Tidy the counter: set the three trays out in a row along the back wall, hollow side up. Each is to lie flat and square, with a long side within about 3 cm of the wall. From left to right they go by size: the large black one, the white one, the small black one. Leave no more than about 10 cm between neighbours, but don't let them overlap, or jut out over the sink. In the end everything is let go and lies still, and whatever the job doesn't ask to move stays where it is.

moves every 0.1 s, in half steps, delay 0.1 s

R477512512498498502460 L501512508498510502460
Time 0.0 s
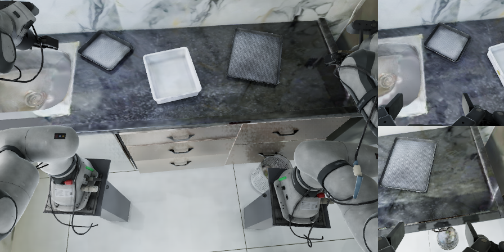C564 R638689403503589546600501492089e616638254 L376686418503587549600499495089e388639267

R454524525496496504460 L501526518496518504460
R431536537494494506460 L502538528494528506460
R416542546492492505463 L503544538493534508460
R414546550492492505473 L505546544493536508460
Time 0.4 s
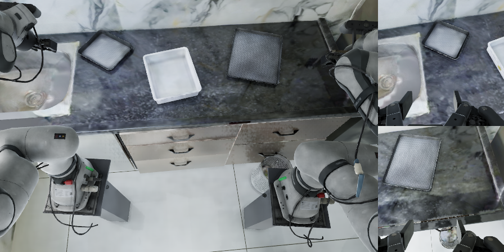C564 R632692405500590544600502495062e618636257 L376689419505588547599501488061e387637269

R435534541494496506483 L503536538496528506466
R437532543494496506493 L501534540495528508476
R434530545494496506500 L501532542495532510486
R424530550494494506500 L498532546495534510500
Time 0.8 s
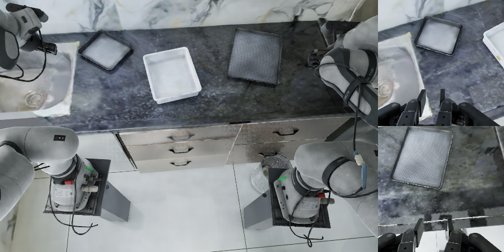C564 R622699410497592540600504498039e621629264 L376696423509590543597503474024e382631275

R437522543494496506500 L499524540497528508500
R434524545494496506500 L499526544497528508500
R432526549494496506500 L499528544497532510500
R422530552494494506500 L498534546497534512500
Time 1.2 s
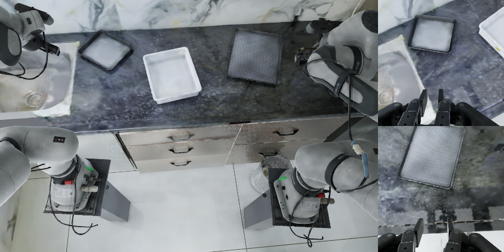C564 R613704414494593536600506502039e623623272 L377701426512591539592505461022e378626282

R436524545494496504500 L499526542497528510500
R432526547494496506500 L497528544497528510500
R430528551494496506500 L497530546499530510500
R420530554492496505500 L496534548499534512500
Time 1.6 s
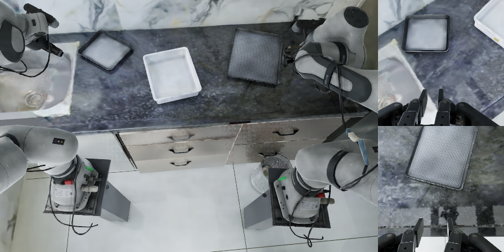C564 R603709419491594533600508505039e623618283 L377706430513592536585508449022e375622289

R434524547494496506500 L497528542499528510500
R432528549494496506500 L497530542499528510500
R428530551494496506500 L497532544499530512500
R420534554492494505500 L496536548499534512500
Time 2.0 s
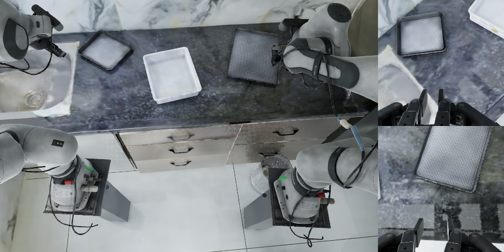C564 R594714424488595529599510507039e622614294 L377711434515593533577510437022e373618297

R432526547494496504500 L497530542499528510500
R430528551494496506500 L495532544501528512500
R426530553494496506500 L495532546501530512500
R418534554492496505500 L496536548503534514500
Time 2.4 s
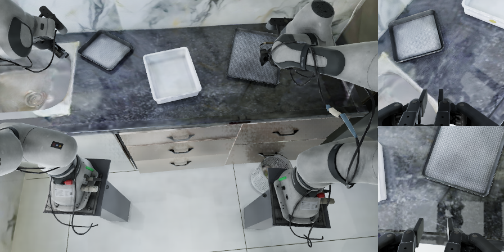C564 R583719429485596524599513510039e619611307 L377717438515594530566513426022e371615306

R432526547494496506500 L495530542501528510500
R430530549494496506500 L497532542501528512500
R426530553494496506500 L497534544503530512500
R418534556494494506500 L496538548503534512500
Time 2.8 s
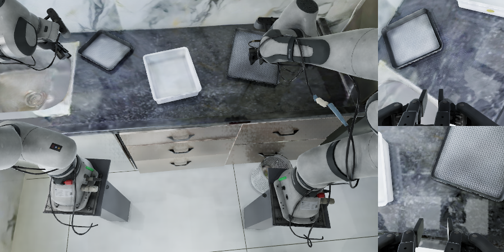C564 R575724434483597520598515512039e616611317 L377721441515595528556515419022e371614313

R430526547496494504500 L497530542503528510500
R428530549494494506500 L497532544503528510500
R426532551494494506500 L498534546503530510500
R418534556492492505500 L500538548505532508500
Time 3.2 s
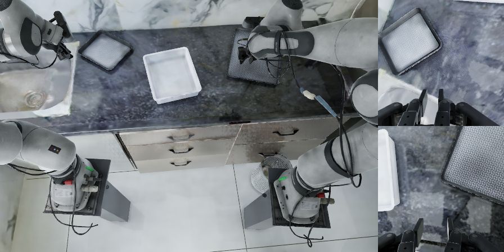C564 R565729439481597515598516514039e612612328 L377726445513595527543519412022e371612321

R432528547494492506500 L501530542504526506500
R428530547492492505500 L501534544506526506500
R426532547492492505500 L500534546505528508500
R418534548490490505500 L502538548505532508500
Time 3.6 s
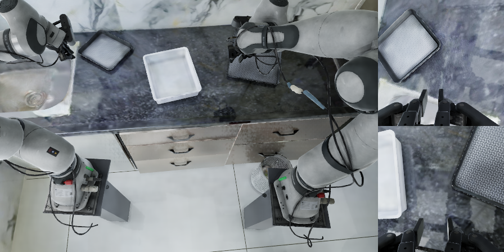C564 R556734444479597512597518516039e608615338 L377732449514595526530521407022e372612329

R431526539490490505500 L501532542505526508500
R429528539490490505500 L499534544505526508500
R427530541490490505500 L498536546507528511500
R418532544488490505500 L498538548507532511500
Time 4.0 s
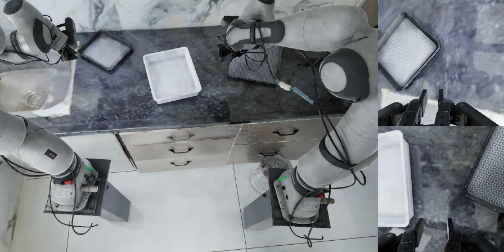C564 R546739450478597508596520518039e603619348 L377737453514595526516524404022e375612336

R431526537490490505500 L497532542507526509500
R427528539488490505500 L497534544507526511500
R425530540488490505500 L497536546507528511500
R416532546488490505500 L496540548509532511500
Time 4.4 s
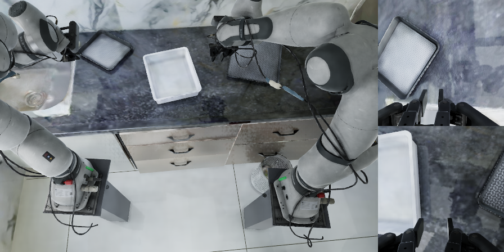C564 R537744454476597504595522521039e598625357 L377742457515595526503526404022e380612344

R431526539490492503500 L495532542507526511500
R427530541490492503500 L495536544509528511500
R425532540488492503500 L497536546509530511500
R420532544488490503500 L498538548511532511500
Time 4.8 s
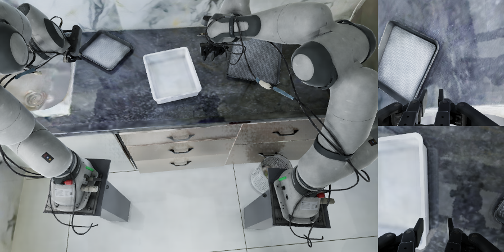C564 R527749459475597499594525524039e594632365 L377747460516595527489529405022e386614352

R433526539490492503500 L497534542507526511500
R456516531492496501500 L495540546509528511500
R476506520494498502500 L492542548511530509500
R489496511 L494544548511532509500
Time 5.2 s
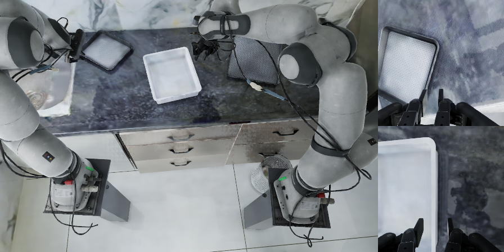C564 R518754463474596494593527526039e590640372 L378752465517594529474532409022e391617359

R494490506 L493534538508524507500
R496488502 L495530536508520507500
R498490500 L497524534508518505500e457514535
R500492500 L498520532508518503500
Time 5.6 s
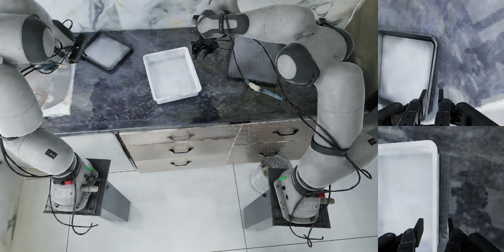C564 R517753464473596493593527526039e589642373 L378758468517594529462534414022e393620366

L492516529508518503500
L490512527508516505500
L490510525508516505500
L494512526506516504500
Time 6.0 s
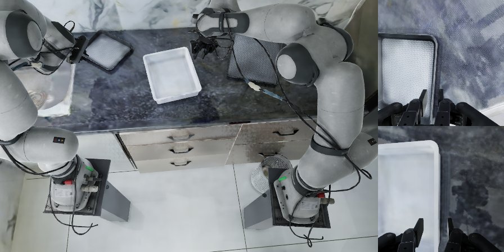C564 R517752464473596492593528526039e589642373 L378761471520593530456536417022e385621369

L496512524506514504500
L496508520506510504500
L497506518504506502500
L497502514504504502500
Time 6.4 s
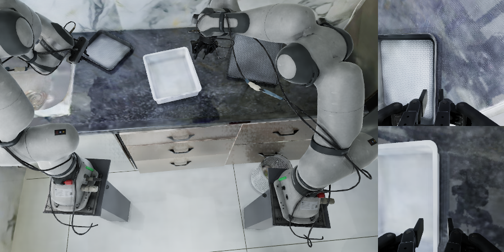C564 R517753464473596492593528525039e589642373 L377762472521593530452537420022e379622370

L497500514504504502500
L497498514504504504500
L495498512504504504500
L495500510
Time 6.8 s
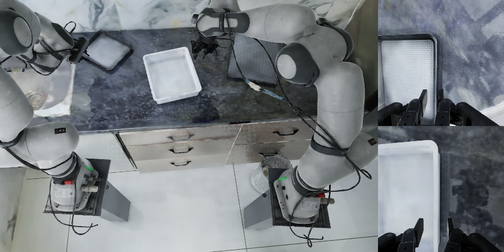C564 R517753464473596492593528525039e589642373 L378762473521593531451537421022e378623371

L498500506
L498502504
hold
hold
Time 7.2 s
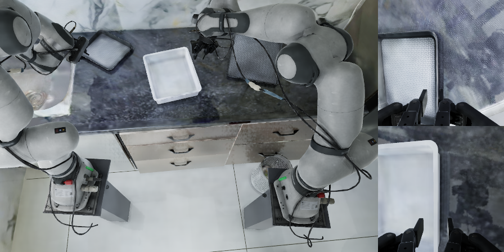C564 R517753464473596492593528525039e589642373 L377762474520593532450537422022e378623371

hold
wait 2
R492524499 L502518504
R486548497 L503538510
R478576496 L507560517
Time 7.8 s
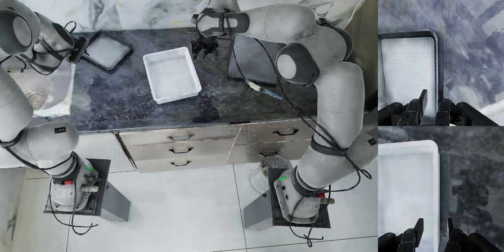C564 R517753464473596492593528525039e589643374 L377763474520593532450537422022e377624372

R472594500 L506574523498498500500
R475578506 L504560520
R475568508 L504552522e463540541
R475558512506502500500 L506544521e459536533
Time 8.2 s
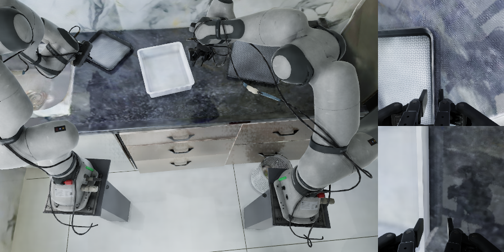C564 R515764462474596490593528525039e588647376 L378772476519593531450537422022e374628378

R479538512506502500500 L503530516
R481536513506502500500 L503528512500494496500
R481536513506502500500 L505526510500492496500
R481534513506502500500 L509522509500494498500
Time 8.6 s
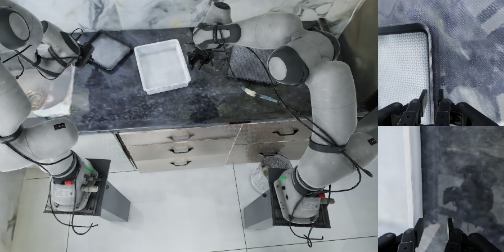C564 R513770462473596490593528525039e586650378 L378777478520593531449537422022e369633382

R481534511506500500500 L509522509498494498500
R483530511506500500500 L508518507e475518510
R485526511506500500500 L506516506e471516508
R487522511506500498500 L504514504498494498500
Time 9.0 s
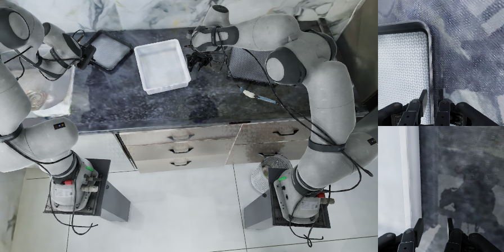C564 R512773461473596490593528525039e585652379 L379779479520593532449537422022e367635384

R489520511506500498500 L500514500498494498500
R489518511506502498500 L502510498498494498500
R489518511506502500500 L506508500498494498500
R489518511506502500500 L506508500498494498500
